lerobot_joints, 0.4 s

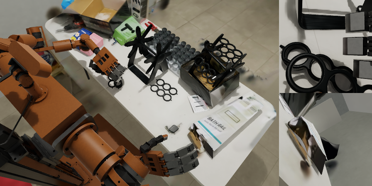R joints 99 -82 -141 -56 -114 128 151, 324 -423 133, 92 2 -39, -3 100 -1, 114, tips -129 -30 147, -227 -162 111, -203 -195 108, -176 -221 95. L joints -129 -56 -39 67 -136 -74 -52, 453 191 83, 38 18 -91, 61 -79 10, 46, tips -133 58 130, -150 121 122, -114 137 127, -89 162 116. Camera -16 -492 1150, 39 35 -85, 67 -74 0
{"right_j1.pos": 98.8, "right_j2.pos": -81.8, "right_j3.pos": -141.0, "right_j4.pos": -56.0, "right_j5.pos": -114.4, "right_j6.pos": 127.9, "right_j7.pos": 150.7, "right_grip.pos": 100, "right_thumb_x.pos": -128.7, "right_thumb_y.pos": -30.1, "right_thumb_z.pos": 147.4, "right_index_x.pos": -226.6, "right_index_y.pos": -162.4, "right_index_z.pos": 111.0, "right_middle_x.pos": -203.4, "right_middle_y.pos": -194.7, "right_middle_z.pos": 108.2, "right_ring_x.pos": -176.4, "right_ring_y.pos": -221.2, "right_ring_z.pos": 95.0, "left_j1.pos": -129.3, "left_j2.pos": -56.0, "left_j3.pos": -39.3, "left_j4.pos": 66.9, "left_j5.pos": -135.9, "left_j6.pos": -73.7, "left_j7.pos": -52.2, "left_grip.pos": 38, "left_thumb_x.pos": -133.2, "left_thumb_y.pos": 57.9, "left_thumb_z.pos": 130.3, "left_index_x.pos": -150.3, "left_index_y.pos": 120.5, "left_index_z.pos": 122.1, "left_middle_x.pos": -113.8, "left_middle_y.pos": 137.2, "left_middle_z.pos": 127.0, "left_ring_x.pos": -89.3, "left_ring_y.pos": 161.5, "left_ring_z.pos": 115.7}

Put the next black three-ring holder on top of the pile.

{"right_j1.pos": 98.9, "right_j2.pos": -82.0, "right_j3.pos": -141.0, "right_j4.pos": -56.1, "right_j5.pos": -114.6, "right_j6.pos": 127.8, "right_j7.pos": 150.4, "right_grip.pos": 100, "right_thumb_x.pos": -128.8, "right_thumb_y.pos": -30.0, "right_thumb_z.pos": 147.3, "right_index_x.pos": -226.4, "right_index_y.pos": -162.3, "right_index_z.pos": 111.2, "right_middle_x.pos": -202.8, "right_middle_y.pos": -194.2, "right_middle_z.pos": 108.8, "right_ring_x.pos": -176.1, "right_ring_y.pos": -221.0, "right_ring_z.pos": 95.3, "left_j1.pos": -131.2, "left_j2.pos": -58.7, "left_j3.pos": -39.4, "left_j4.pos": 60.6, "left_j5.pos": -135.5, "left_j6.pos": -76.7, "left_j7.pos": -50.3, "left_grip.pos": 37, "left_thumb_x.pos": -133.5, "left_thumb_y.pos": 57.9, "left_thumb_z.pos": 130.2, "left_index_x.pos": -150.4, "left_index_y.pos": 120.6, "left_index_z.pos": 122.1, "left_middle_x.pos": -113.6, "left_middle_y.pos": 136.9, "left_middle_z.pos": 127.0, "left_ring_x.pos": -89.2, "left_ring_y.pos": 161.4, "left_ring_z.pos": 115.7}
